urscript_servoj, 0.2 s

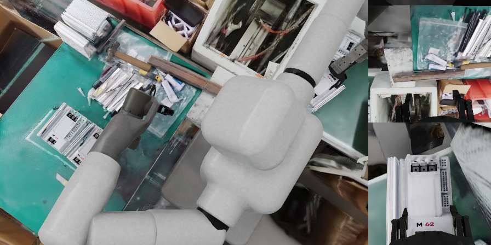R joints 6 87 -134 -69 -10 -56 -52, -128 -485 140, 21 52 -83, 94 -34 2, 67. L joints -124 29 121 -117 77 -48 9, 304 -2 358, 3 -30 -95, 99 12 0, 71. Camera 71 205 1414, 13 -19 -97, -84 -55 0
servoj([0.1098, 1.5238, -2.3339, -1.2122, -0.1661, -0.9733, -0.9021]) # right
rq_move(20) # right
servoj([-2.1578, 0.5001, 2.1189, -2.0465, 1.3512, -0.8356, 0.1493]) # left
rq_move(4) # left

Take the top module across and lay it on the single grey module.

servoj([0.0975, 1.4982, -2.3432, -1.1917, -0.1541, -0.9758, -0.9018]) # right
rq_move(165) # right
rq_move(0) # left
